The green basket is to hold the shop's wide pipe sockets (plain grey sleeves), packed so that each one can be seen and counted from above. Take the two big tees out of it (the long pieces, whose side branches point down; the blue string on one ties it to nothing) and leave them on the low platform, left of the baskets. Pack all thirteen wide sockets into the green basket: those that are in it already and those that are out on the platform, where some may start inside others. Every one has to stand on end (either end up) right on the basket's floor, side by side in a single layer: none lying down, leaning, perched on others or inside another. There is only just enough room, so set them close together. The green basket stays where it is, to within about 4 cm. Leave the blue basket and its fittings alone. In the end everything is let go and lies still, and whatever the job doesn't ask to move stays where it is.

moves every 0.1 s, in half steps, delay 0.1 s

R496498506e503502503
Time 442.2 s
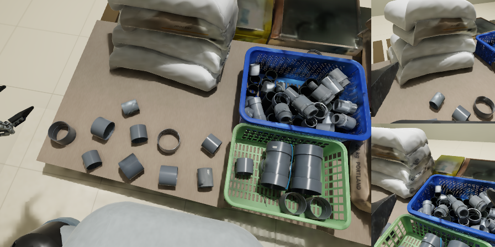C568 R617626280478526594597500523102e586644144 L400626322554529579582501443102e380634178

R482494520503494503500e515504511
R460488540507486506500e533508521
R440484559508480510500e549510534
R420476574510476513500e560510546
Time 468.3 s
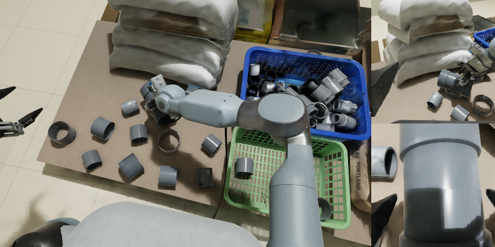C568 R470730370475586544587500550101e562624301 L406631323557531576580502440102e379632179

R507404497e519424503 L613588505492534512500
R528388480510482502500e563402489 L618592503493540514500
R555392460519464503500 L616590504493544514500
R591428432522450506500 L614590503492546516500
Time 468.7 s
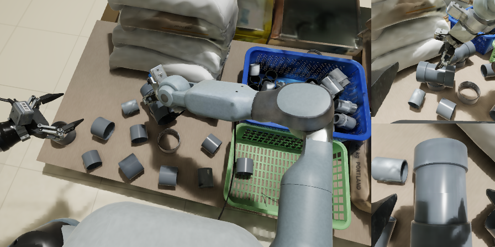C568 R476709367468583546580498559101e574610297 L431650324572541556559506420102e369627193

R590448413527438513500 L610590504492548518500
R598480403522434512500 L606590504496548521494
R595492406517432510500e607458414 L604592505498550522494
R594498418513432505500e571460432 L606590504500552522495
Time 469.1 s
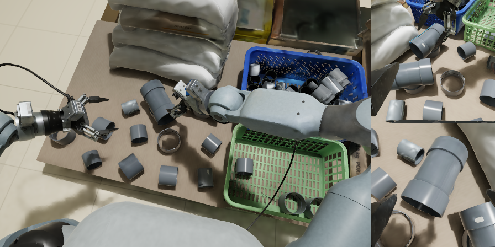C568 R490701353442571540549490587101e599601284 L451666325579552532531510406099e359621217

R598500429512434502500 L606592506501552523500
R598502438511434495500 L604592507503550523500
R597502442511436489500 L602592505505550522500
R591496447514440481500 L600594506507548521500
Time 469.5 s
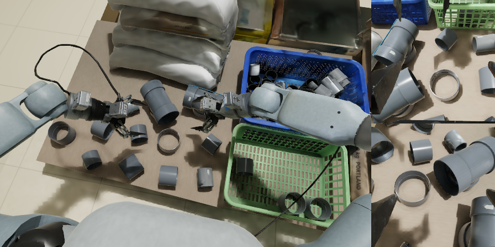C568 R508700336428568511499483598101e609594274 L474683326576564504492515401096e359614256

R588496451517442478500e491448489 L599592509510544520500
R580494447522446474500e489440485 L599594509512542519500
R580498447524450469500 L599596509511540517500
R569492441529454471500 L599598509510536513500
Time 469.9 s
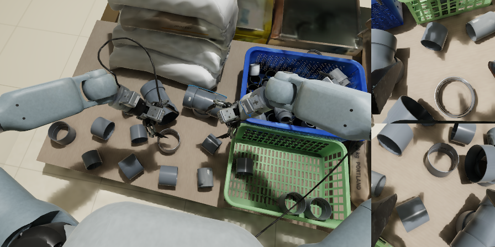C568 R525700325441580493455474585101e608585271 L495701327565575486459520411096e376611290

R567492442532456472500 L595600510510532513500
R563492437535462475496 L586600510508524510500
R559492439540466477500 L580598510507518506500
R558494435542470481500e545472395 L556588509504510505500e593526546
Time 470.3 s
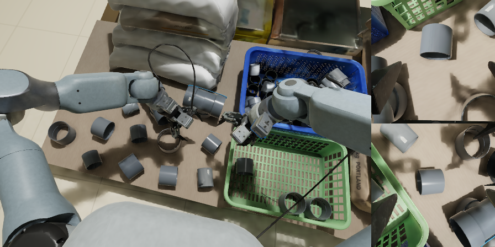C568 R542699315463593504423468555098e614576255 L516723328555581478438522424096e401617312

R553496435542472482500e549488382 L541576509e574518532
R557504433544476486500 L515554509
R552510431544478492500 L504538505
R543520432536484498500 L501518502
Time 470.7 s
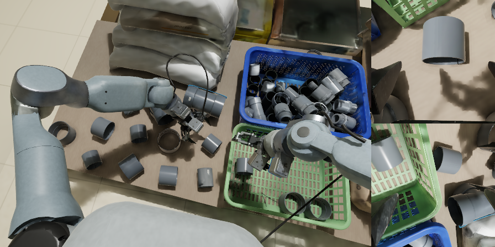C568 R556700305472591530410464526098e624579230 L522734329554581478437522425096e413620317

R536526440531488502500e533582339 L500508500e518480508
R537540448525490503500e505530392 Le519472509
R543556447519492503500 L496502502
R545592447508498503500 L496502502
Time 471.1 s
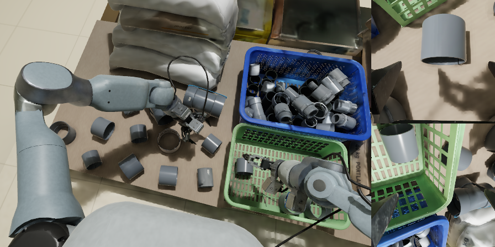C568 R563705297469584544409461511098e630590207 L522735329554581478437522425096e415619318

R548620450
R527612465 Le513482505
R513594479 Le516478506
R503562492
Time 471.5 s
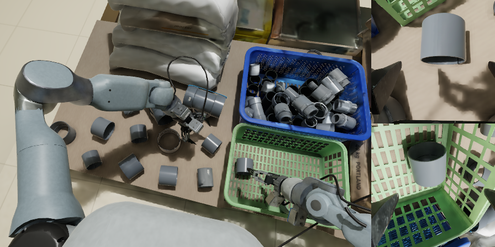C568 R571727289468583546409460510098e632600203 L522735329554582478437522426096e416617319

R503542497
R502518499
R499508498
hold
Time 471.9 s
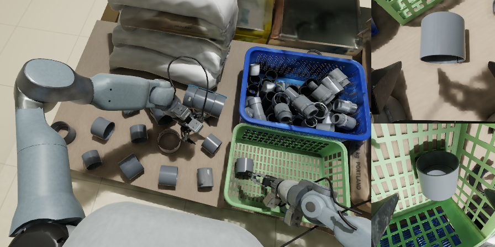C568 R571732289469583546409460510098e633609200 L522735329554582478437522425096e417616319

hold
hold
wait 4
R496512506500496500500 L507510497500502500500
R492526512500494500500 L516520491500504500500
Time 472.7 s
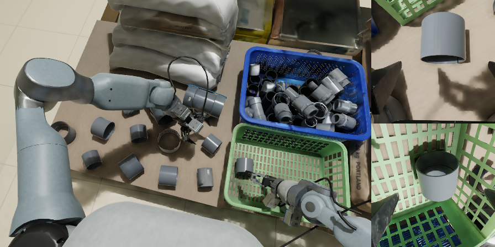C568 R571733289468583545409460510098e632612199 L522735329554581478437522426096e418617319

R486546530 L528542484
R480560541503498501500 L537558480500504500500
R476556542 L535558479e558526510
R482548536 L531548485e553516508
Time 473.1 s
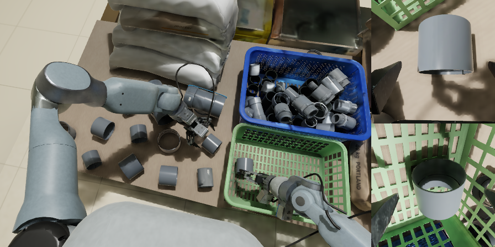C568 R566744294466583544409460507098e628635193 L530744326554581477435522427096e425622321

R488532524 L512534493
R493520514 L507522495
R499508509500500500461 L501512497500500500466
R499504503500500500461 L501506497500500500466e519490503
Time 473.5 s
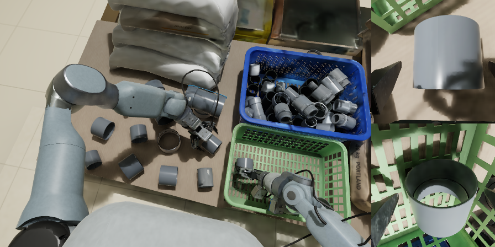C568 R565749297466583544409459507093e625645192 L532749325553581477435522427092e431624321

R501500502500500500470e506494508 L500504500500500500475e517486504
R498500501500500500489e506494508 L497504499501500502489
R500500500500500500490 L496502500501500502489
R500500500500500500490 L496502500501500502489
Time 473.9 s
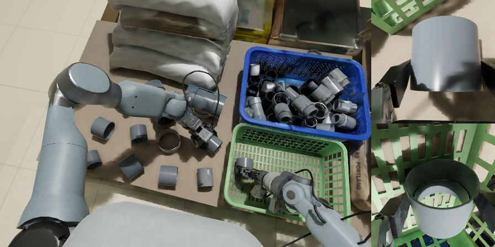C568 R565749298466583544409459507069e625645193 L533749325554581477435522427074e433622322

hold
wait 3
R500488500 L497490499
R500478500 L498480501
R498470501488510498490 L502444499500512500490
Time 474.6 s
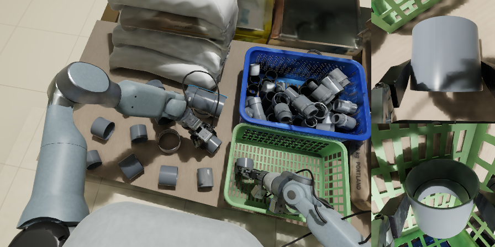C568 R565748297467583544409459508069e625645194 L532749325553582477435522427074e433620322

R498470501477520497490 L506416500498524501490
R491464510470528500490 L510382504501546502490
R492464512462534503490e489548552 L515364505502562504490
R494464516459536506490e493544566 L517366515509568507490
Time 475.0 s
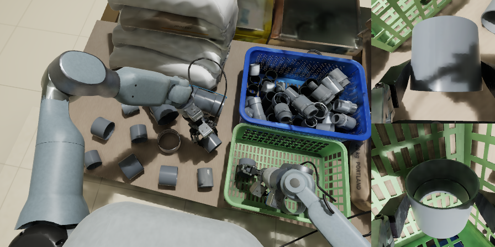C568 R565744295474592530412465532069e624649197 L529732322542583463418517446074e436611322

R499470518460538508490 L516378517516568508490e555452497
R500476515460540514490 L514394512525566509490e541458494
R500480511462542518490 L521398509528562506490
R505482511463544522490e506494545 L519412499531556502490
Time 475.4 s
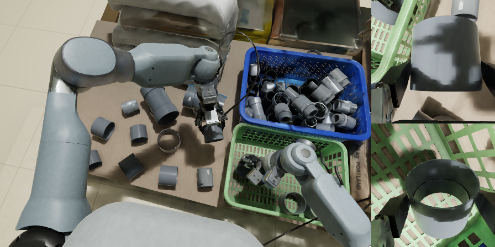C568 R563738295471595507429473565069e622657209 L529711324515591461401513492074e446600322

R503482512464546528490e513480538 L514426496534552499490e502456490
R511486506467546529490 L510458492527542497490e484488498
R506490504468546533490 L517482484521532493490
R503492501472548537490 L514522488530536490490
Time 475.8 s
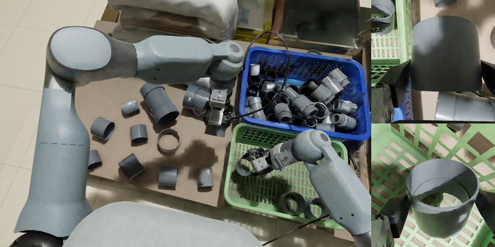C568 R562734296450587496459481589069e623655214 L530700325504598480404509527074e447592320

R503496501476550540490e515470479 L513546490540546488490e476524505
R502504495480552541490e519462466 L512558478542550482490e459544511
R505514491482552540490 L517560469541550474490
R496516484488550544490 L510558468538546471490
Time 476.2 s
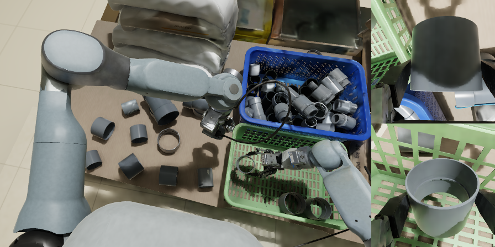C568 R560732296426567506499489599069e625651209 L533709328513599511418505557074e442596321

R496514486492548544490 L505558470535542470490
R498520486495538535490 L500564474535542464490
R497524488497530525490 L497568473533544460490e422574494
R493524494499516513490 L489580472529540460490e426580489
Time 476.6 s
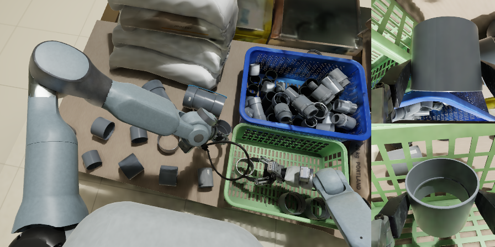C568 R559735295415545528531498595069e624651200 L536720328545584531442501581074e430606321

R495528493500506504490 L490586476524536458490
R498516501 L484586483518530464490
R499508498 L481586497515522472490e503560497
L491564504507512486490e528532504
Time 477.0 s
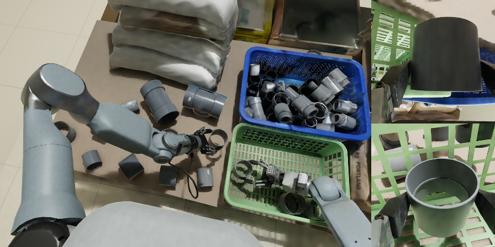C568 R559739294415542533536499593069e622654198 L536735324577557529466499594074e420622319

L493548505503506497490
L502516506
L499510503e512498504
Le512494504
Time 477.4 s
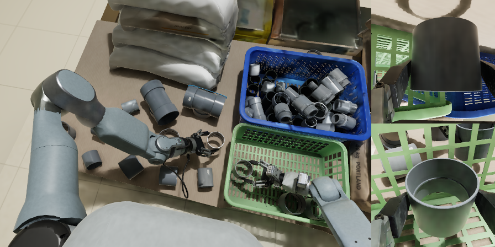C568 R559739294415542533536499593069e622654198 L535741324579555527468499595074e423626319

L503500503
L502498504
L503498503
L503498503
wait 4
R499510503 L495510498
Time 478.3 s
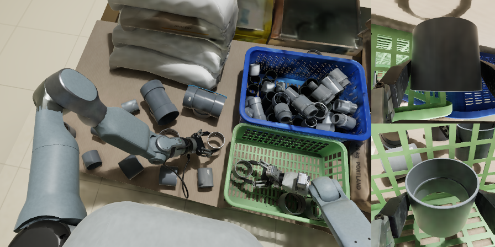C568 R559739294415541533536499593069e622654198 L535741324579555527468499595074e424626320

R497522503 L490520498
R499532503 L491534495
R500538500 L494542496e531516502
R502530499 L498532494e533510506
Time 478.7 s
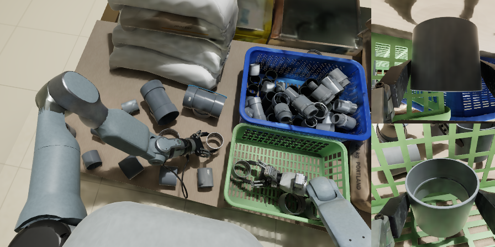C568 R558743294415541533536499593069e620657199 L534745325579555528468499595074e425628320

R502520499 L497522497
R503508501 L496512500
L497506497
L498504496
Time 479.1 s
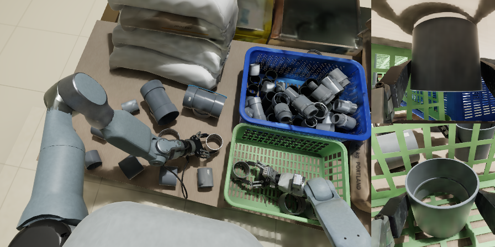C568 R558746294415541533536499593069e619660200 L534749325579555528468498595074e429629320

L498502494
L498502494
L498502494
L498502496
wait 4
R500500500499500498514 L500500500501500502514
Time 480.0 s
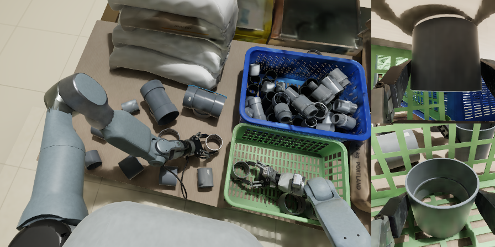C568 R558746294415541533536499593069e619660200 L534749324579555527468498595074e429629320

R500500500499500498513 L500498500501500502512
R500484500502500499510 L500486500500500500510
R500474500 L500474500
R500442500 L499450503
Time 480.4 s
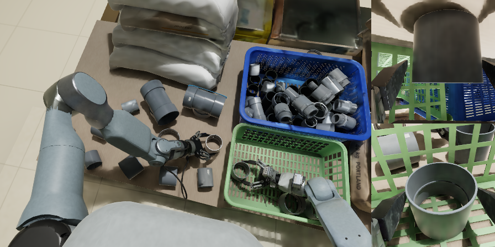C568 R558744294415542533536499593081e621656199 L534747324579555527468499595084e428626320

R498414501 L499432503e490440506
R487386501 L477448497500496504500e481446501
R473372498 L449476487497492508500
R443392498499494498491 L405494474489480520495
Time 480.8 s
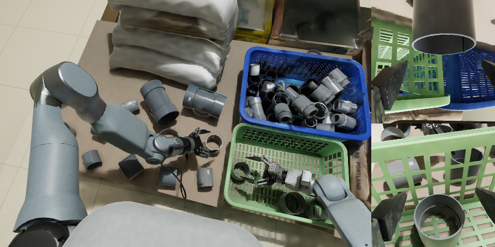C568 R558727295416542534537499593081e625646197 L531738324577557529466498594084e425618321

R421418498498492494491 L381494469484472528495
R395460498498488490481 L373486460478466531488
R386490502498484486486 L370486459474460532491
R396506504498484490482 L371486456471458529487
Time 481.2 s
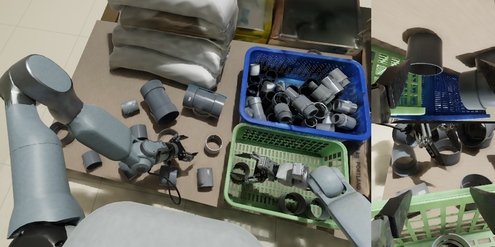C568 R543716295417549528531499595066e628639198 L506737318556575535446501584076e413609317

R420510505498486490488 L372484458469454524491
R439518504497488488470 L372486462472450516489
R441518503497488488475 L375486465478450509493
R424530504498486486483 L395492470483454505466
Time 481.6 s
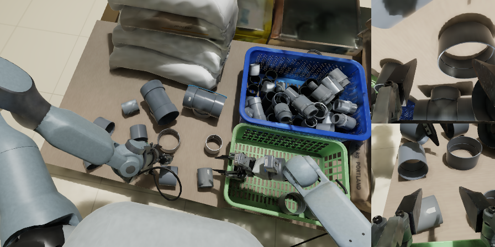C568 R528720295420557518522500598039e623653204 L479735310532589533420506559063e398602309

R405540505498482484495 L417492476489460500469
R390548502499484487500e456570577 L420492479497462497476
R394554505500488489500e453562574 L409494475500458496492
R420560501497492493500 L392494469508450492500
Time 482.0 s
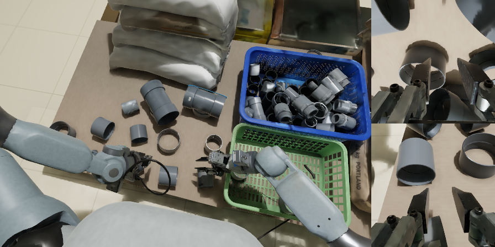C568 R509729296425566510512499599028e616666216 L461734306522591536406510532030e381602295

R440552501 L376496463516444491500
R473544503 L365502452523442493500e391556305
R487532501 L363504451528440495500e424552332
R498518501 L362512449534440499500
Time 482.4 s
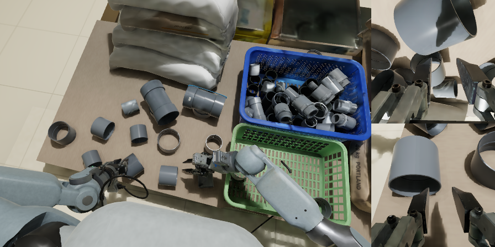C568 R499738297426567507509500600028e609674222 L436732302509581557401514496029e362610264

R499508498 L362518455538446504500
L360534450533450506500
L369540457531458511500e536572251
L394546468522466511500
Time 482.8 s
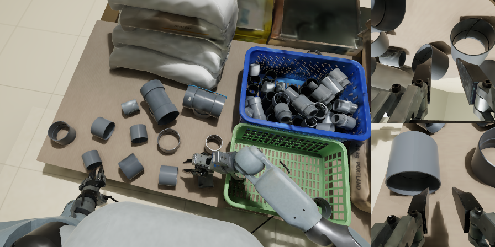C568 R499739297426567507509500600028e609674222 L412735295485562577408519466029e357623226

L422552478512474508500
L460538497509488505500e547550415
L480532498503494503500e546540427
L487516501
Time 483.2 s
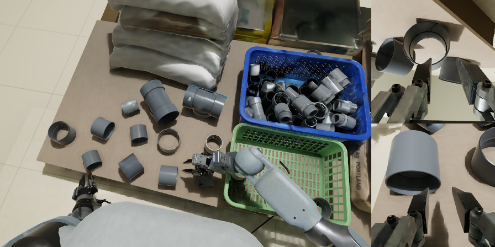C568 R499740297426567507510500600028e609674222 L399743291471555579413519455029e366634199

L493504503
L497500503
L496500502
L496500502
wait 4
R493508503503498501500 L496502500501506502500
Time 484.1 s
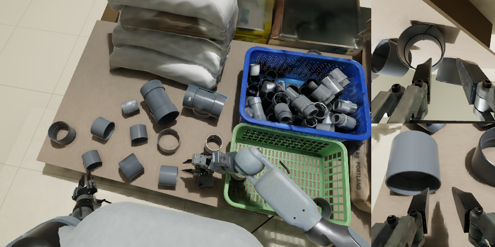C568 R499740297426567507510500600028e608675222 L398744291470554579413519454029e369635195

R483514505 L492502501501514502500
R476522505 L482514514500520500500e498478494
R474526506500498500500 L475526528500524500500e504490488
R476526505 L469530535501512502500
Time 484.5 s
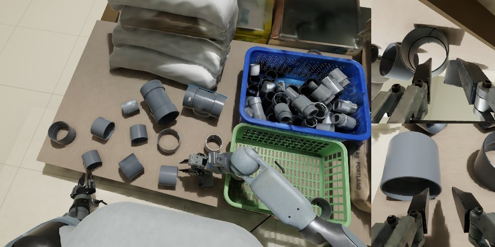C568 R494743297426566507508499600028e606677224 L397747294482554582408520467029e368634195

R479524507 L476530540
R484518504500500500492 L493518535500500500491e527538476
R491514504500500500492 L498512520500500500491e535532459
R497508503500500500474 L493504509502498499474
